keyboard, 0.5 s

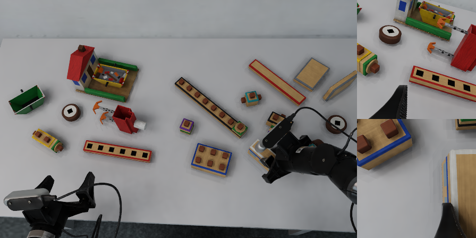R 186 782 247, -32 89 33, 73 1 68, 31. L -289 705 176, 10 39 92, 97 -23 -1, 100. Camera 849, -5 91 41, 100 6 0

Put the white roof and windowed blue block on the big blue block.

R> a70 r35 w5 i2 q14 j1 x31
